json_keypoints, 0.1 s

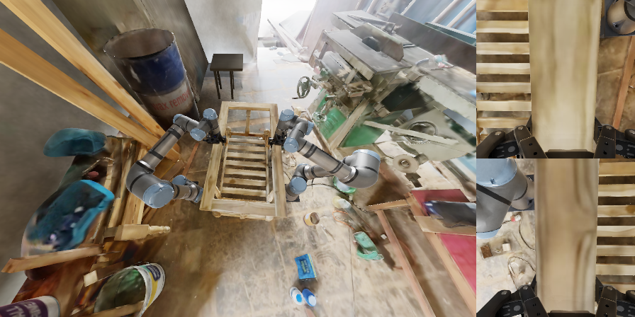R 250 -283 539, -5 -2 -100, 5 100 -3, 70. L 268 161 535, 1 -2 -100, 5 100 -2, 73. Camera -329 -19 1390, 49 2 -87, 3 -100 -1
{"right": {"points": [256.8, -279.7, 658.5, 248.0, -327.6, 539.9, 252.5, -237.6, 537.5]}, "left": {"points": [267.0, 163.8, 654.6, 270.9, 207.7, 533.7, 266.1, 115.2, 535.5]}}

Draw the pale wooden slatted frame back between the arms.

{"right": {"points": [236.8, -276.1, 658.5, 228.5, -314.9, 539.4, 232.0, -241.3, 538.0]}, "left": {"points": [244.7, 165.6, 658.5, 249.5, 200.5, 537.5, 245.5, 123.7, 539.7]}}
